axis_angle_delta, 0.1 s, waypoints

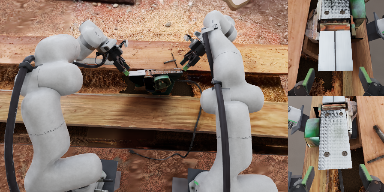R 615 -140 76, -58 60 -54, 72 8 -69, 85. L 562 161 60, -43 -70 -57, -73 -10 68, 86. Camera 30 35 1112, 35 2 -94, 10 -100 1

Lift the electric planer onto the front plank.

right position: -1.6 0.8 -1.2; rotation: 0.18 -0.97 0.18 1.1
left position: -0.7 -1.6 -1.2; rotation: 0.64 -0.61 -0.47 0.7; gripper: 8.5
